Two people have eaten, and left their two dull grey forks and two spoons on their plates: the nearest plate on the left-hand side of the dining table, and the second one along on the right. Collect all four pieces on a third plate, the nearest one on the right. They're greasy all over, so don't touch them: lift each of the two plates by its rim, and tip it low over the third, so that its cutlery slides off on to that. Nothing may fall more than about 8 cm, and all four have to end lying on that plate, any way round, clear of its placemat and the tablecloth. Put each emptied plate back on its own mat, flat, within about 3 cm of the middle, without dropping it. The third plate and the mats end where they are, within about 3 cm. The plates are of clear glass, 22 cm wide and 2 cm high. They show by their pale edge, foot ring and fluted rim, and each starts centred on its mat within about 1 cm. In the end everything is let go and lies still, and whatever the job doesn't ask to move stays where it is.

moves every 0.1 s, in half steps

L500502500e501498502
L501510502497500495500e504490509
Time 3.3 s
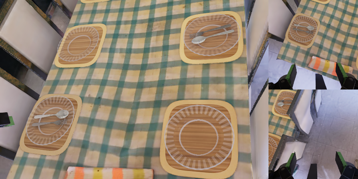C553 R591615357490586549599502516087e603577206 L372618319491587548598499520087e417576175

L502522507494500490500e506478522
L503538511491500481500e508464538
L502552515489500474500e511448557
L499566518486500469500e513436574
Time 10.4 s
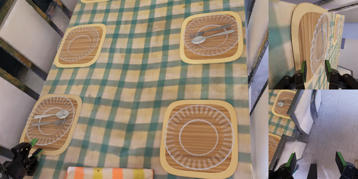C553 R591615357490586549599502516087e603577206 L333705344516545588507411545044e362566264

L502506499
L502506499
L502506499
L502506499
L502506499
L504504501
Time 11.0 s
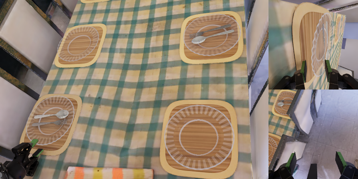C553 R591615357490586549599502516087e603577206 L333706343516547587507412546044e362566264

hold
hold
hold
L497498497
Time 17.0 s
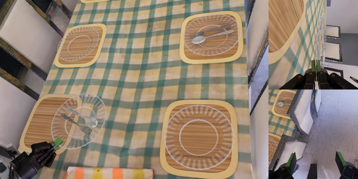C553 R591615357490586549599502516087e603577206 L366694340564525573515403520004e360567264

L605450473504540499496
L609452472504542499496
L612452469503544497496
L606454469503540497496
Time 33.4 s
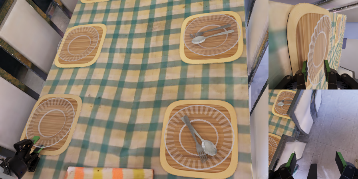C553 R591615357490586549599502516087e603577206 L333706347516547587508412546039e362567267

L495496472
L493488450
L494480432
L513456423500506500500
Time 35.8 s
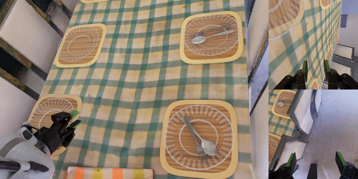C553 R591615357490586549599502516087e603577206 L383689359537546580519411542039e386555262

L568490533498508501500
L569494536498510501500
L570500538498510501500
L579504543496510501500
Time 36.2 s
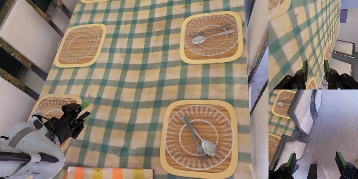C553 R591615357490586549599502516087e603577206 L395687366542546578522411540039e389555264

L566510537496508501500
L570514540496508501500
L571516543496510499500
L580516547496510499500
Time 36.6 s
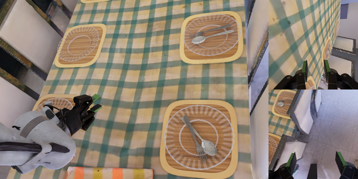C553 R591615357490586549599502516087e603577206 L406687372545546576523411540039e391556267

L565516541496508501500
L569518542498510501500
L571516545498510501500
L578516549498510501500
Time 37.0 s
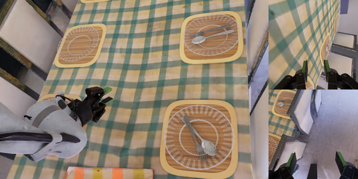C553 R591615357490586549599502516087e603577206 L415687377549546574525411539039e391558271

L563518540498508501500
L567518542497510503500
L571520545497510503500
L578520549497512503500
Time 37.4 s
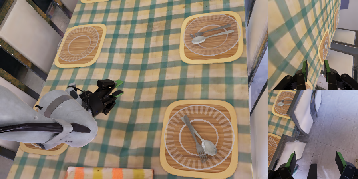C553 R591615357490586549599502516087e603577206 L427688384553546571527411538039e392561277

L567518542498510501500
L569520544498510501500
L571522545498510501500
L578522549497510503500
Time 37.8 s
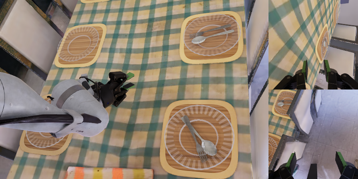C553 R591615357490586549599502516087e603577206 L438688390557546568528411536039e393565282

L565522541497508503500
L569524542497510503500
L571524545499510504500
L578524549499512504500
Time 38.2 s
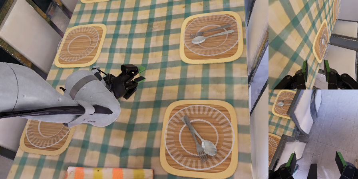C553 R591615357490586549599502516087e603577206 L448689396560546566530411535039e395569288

L565524541499510504500
L569528542497512503500
L573530543497514503500
L580532547497516503500
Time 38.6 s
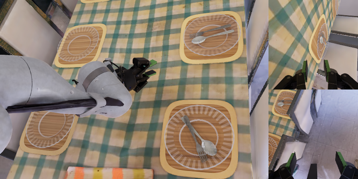C553 R591615357490586549599502516087e603577206 L459691402563546563532411533039e397574293

L568530540497512503500
L569532542497512503500
L573534543495512503500
L580536547495514503500
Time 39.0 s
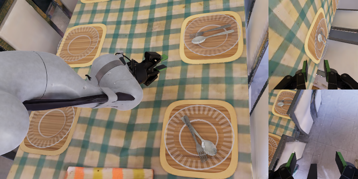C553 R591615357490586549599502516087e603577206 L469693407566546560534411531039e400580299

L568534540495512503500
L567538542497510503500
L563540540497510503500
L562538540497508503500
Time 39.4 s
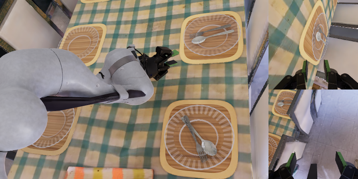C553 R591615357490586549599502516087e603577206 L479696412569546556535411529039e404587304

L556536536497508503500
L543532531497506503500
L534532526497504503500
L527530522497504503500
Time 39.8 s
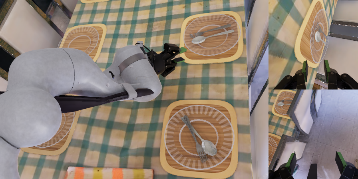C553 R591615357490586549599502516087e603577206 L485699416571545554535411528039e407593307

L522528519496504505500
L520528516496504505500
L519526514496502505500
L519526514
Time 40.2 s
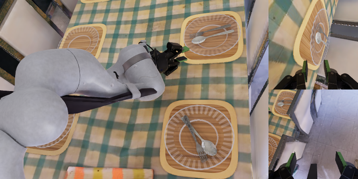C553 R591615357490586549599502516087e603577206 L488701418571546554536411529039e409597308

L520526512
L516524511
L512522508498504506500
L507518506498504506500
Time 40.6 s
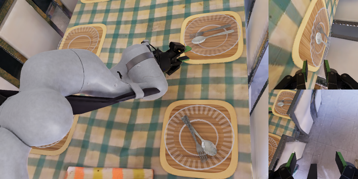C553 R591615357490586549599502516087e603577206 L490702419571546554536411529039e410599309

L503516505498504506500
L503516503
L504514501
L504514501
L504514501
L504516501
L504516501
L504516501
L504514501
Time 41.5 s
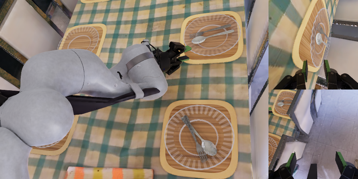C553 R591615357490586549599502516087e603577206 L489703420571546554536411528039e410599309

L504514501
L504512501
L504512501
L504510501
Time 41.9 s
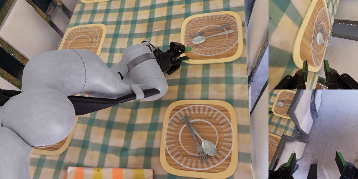C553 R591615357490586549599502516087e603577206 L490703420571547553537412528039e411599309

L504508501
L502508501
L502506501
L500506500
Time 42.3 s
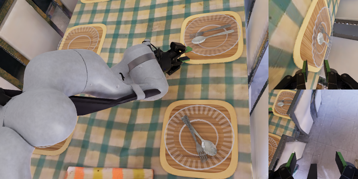C553 R591615357490586549599502516087e603577206 L490704420571547553538412528039e411600310

L500504500
L500504500
hold
hold
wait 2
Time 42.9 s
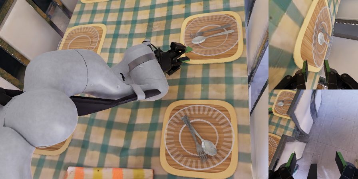C553 R591615357490586549599502516087e603577206 L490704420571548552538412529039e412600310

hold
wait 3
L507508504
L516518509
L524520517
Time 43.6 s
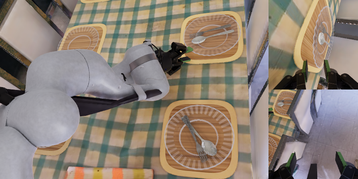C553 R591615357490586549599502516087e603577206 L491705420571548552538412529039e413601310

L531518523
L532512526
L530508527
L519504520
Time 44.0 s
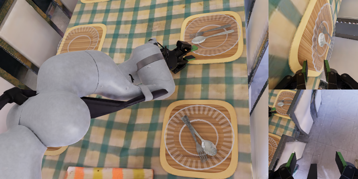C553 R591615357490586549599502516087e603577206 L496707423571548552539412529039e416606311

L516504519
L514502518
L512502516
L514502516
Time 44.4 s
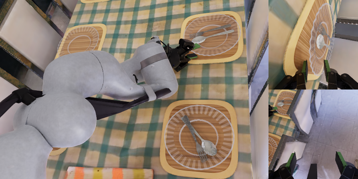C553 R591615357490586549599502516087e603577206 L498708425571548552539412529039e418608311

L515502514
L511502513
L511502511
L509502511
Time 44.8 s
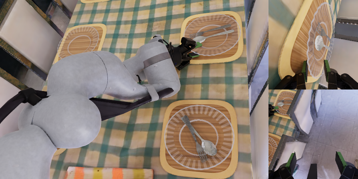C553 R591615357490586549599502516087e603577206 L500708426571548552539412529039e420610311

L506500510
L502500507
L501500504
hold
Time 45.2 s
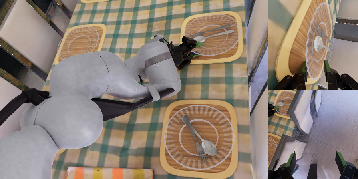C553 R591615357490586549599502516087e603577206 L501708427571548552538412529039e420611312

hold
hold
L499500502501498498460
L499498502501498498460
L499498502501498498461
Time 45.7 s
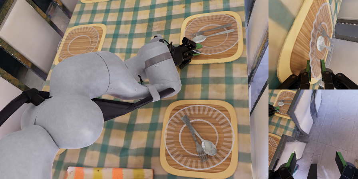C553 R591615357490586549599502516087e603577206 L500709427570548552539412529016e420611312

L501494502501500498476
L501488502501500498491
L500488500501500498492
L501490498501500498492
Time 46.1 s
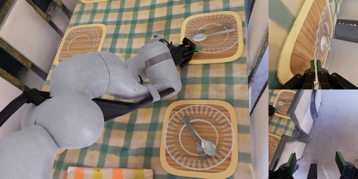C553 R591615357490586549599502516087e603577206 L500709427570548552538412529007e420611312

L499488498501500498492
L497478497504500493492
L497468497508500488492
L492450492512500480492
L487434486516500473493
L476420468519504470493
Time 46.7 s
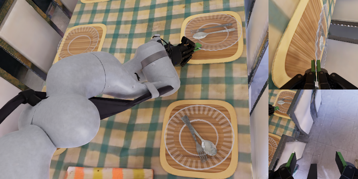C553 R591615357490586549599502516087e603577206 L500705428574540555531408525004e417611312

L464410451519506468495
L451408428519508470500
L446398417518510472500
L450400418515510477496
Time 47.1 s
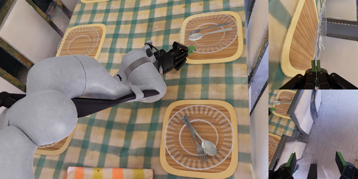C553 R591615357490586549599502516087e603577206 L494701422580527554520404519004e407606312

L449408409513512485496
L448418403509514490496
L451424401508516494496
L448430394507518496496
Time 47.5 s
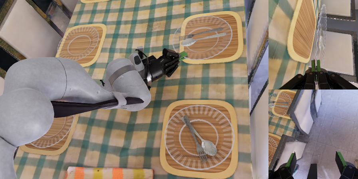C553 R591615357490586549599502516087e603577206 L486697413583524550518403517004e398597309

L445434391507518496496
L443436391505518495496
L442438388505518495496
L440438388505518495496
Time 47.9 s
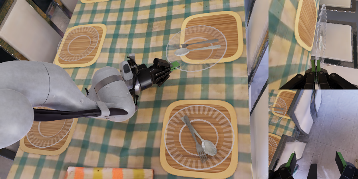C553 R591615357490586549599502516087e603577206 L478696401587525544520403515004e392590305

L440438388504518495496
L456440411504514493496
L456442411504514495496
L455444409504514495496
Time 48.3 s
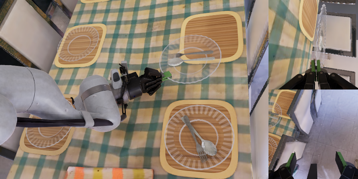C553 R591615357490586549599502516087e603577206 L470695391589525538521403514004e388585300

L449444399504516495496
L458444413504512495496
L452444410504512495496
L451444407504514495496
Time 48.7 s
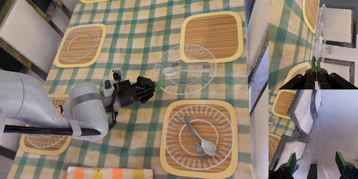C553 R591615357490586549599502516087e603577206 L463695381591526532523403513004e385581297

L447446398502516494496
L456446413502512492496
L454446410502512492496
L453446406504514493496
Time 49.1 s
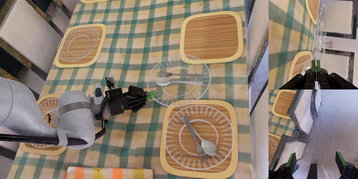C553 R591615357490586549599502516087e603577206 L456695372593526526524404512004e382577293

L450446397504516495496
L460446412504512495496
L459444410502510494496
L458444405502512494496
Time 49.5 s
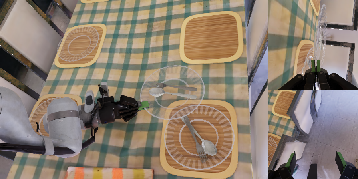C553 R591615357490586549599502516087e603577206 L449695362594527519525404511004e380575290

L452446395502514494496
L460446412502512494496
L458446412502510494496
L459446408504512495496
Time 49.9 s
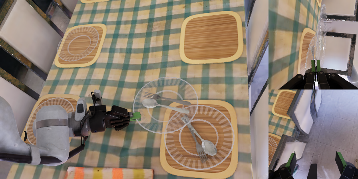C553 R591615357490586549599502516087e603577206 L441695353595529513527404510004e378572286

L456448396503514497496
L466446412504512495496
L466446412504510495496
L471446417504510495496
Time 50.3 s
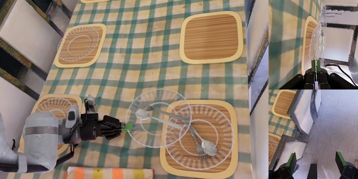C553 R591615357490586549599502516087e603577206 L435695344595530507530405509004e377570283

L474448416504510495496
L478448421504508495496
L487448436504506495496
L493448442504506493496
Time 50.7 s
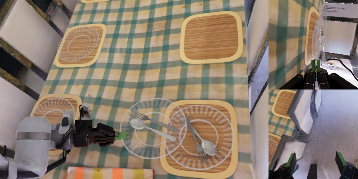C553 R591615357490586549599502516087e603577206 L429695336594533502533406509004e376568280

L496448447506504493496
L498448448504504493496
L497448449504504493496
L497448449504504493496
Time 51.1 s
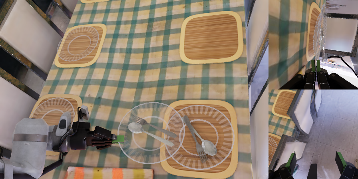C553 R591615357490586549599502516087e603577206 L427695333594534499534406508004e376567279

L499448450504502493496
L501448452504502493496
L504448455505502491496
L507448460505502491496
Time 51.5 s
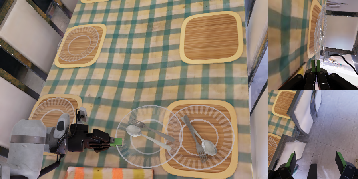C553 R591615357490586549599502516087e603577206 L425695331594535498535407508004e376566278

L510448463505500491496
L512448466505500491496
L512448466505500489496
L511448468505500489496
L511450468505500489496
L511450468505500491496
L511450468505500491496
L511450468505500491496
L511450468505500491496
L511450468505500491496
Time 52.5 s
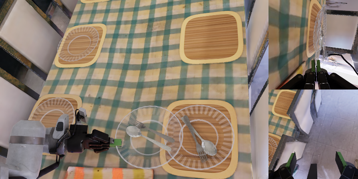C553 R591615357490586549599502516087e603577206 L426694330594534498534406508004e377566277

L510454472507500491496
L505464481505500495496
L503478490
L502486501
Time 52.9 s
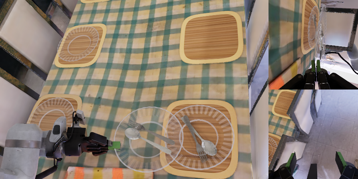C553 R591615357490586549599502516087e603577206 L426690326595532498532405507004e378563274

L503490503
L503492505
L503492505
L503492505
L503492505
L503492505
L503492505
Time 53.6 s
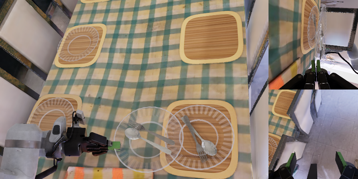C553 R591615357490586549599502516087e603577206 L426690326595532498532405507004e378563274

L503494505
L503494505
L503496505
L503498503
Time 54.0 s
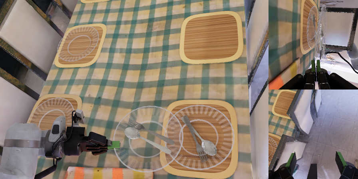C553 R591615357490586549599502516087e603577206 L426689326595532498532405506004e378563273

L503500503
L503500503
L503500503
L503500503
L503500503
L503500503
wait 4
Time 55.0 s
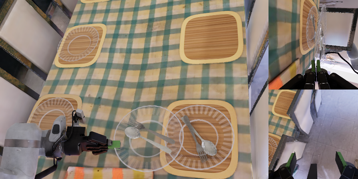C553 R591615357490586549599502516087e603577206 L426689327595531498531405506004e378563273

hold
hold
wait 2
L500512500500500506496
L500524500501500511496
